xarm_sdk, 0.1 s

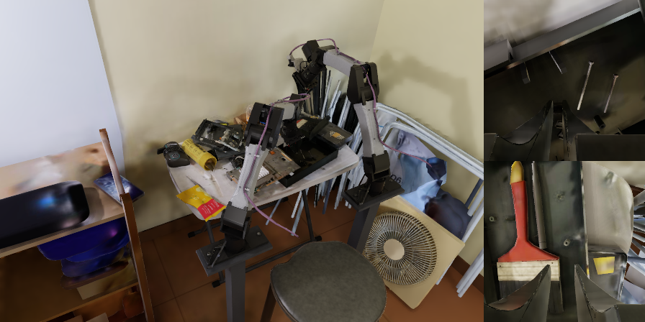R 512 -295 151, 51 15 -85, 26 -96 -1, 21. L 307 -137 37, 27 -32 -91, -10 -95 30, 8. Camera -639 590 930, 69 -35 -63, -45 -89 0
right.set_servo_cartesian([512.2, -294.6, 151.4, -179.2, -32.0, 14.8])
right.set_gripper_position(205)
left.set_servo_cartesian([307.1, -136.8, 37.5, 161.6, -16.7, -0.6])
left.set_gripper_position(78)

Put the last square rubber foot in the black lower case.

right.set_servo_cartesian([512.1, -294.5, 151.5, -179.1, -32.0, 14.8])
left.set_servo_cartesian([302.4, -135.9, 22.1, 161.1, -15.1, -3.1])
left.set_gripper_position(0)
